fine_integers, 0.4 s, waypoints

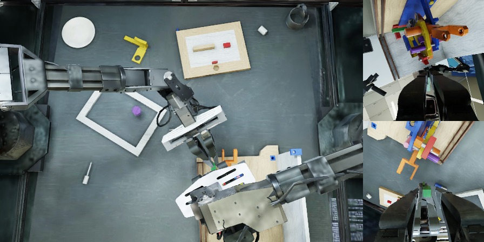R -96 -70 177, 28 -14 -95, -45 85 -26, 22. L -73 -70 152, -74 -52 -42, 44 -85 28, 0. Camera -122 3 857, 20 0 -98, 1 -100 0
-9644,-7016,17714,-7265,27897,-3034,2160,-7341,-6982,15226,22791,3410,-13166,0

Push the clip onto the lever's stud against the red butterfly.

-9622,-7009,17711,-7276,27890,-3041,294,-7340,-6984,15225,22781,3412,-13175,0
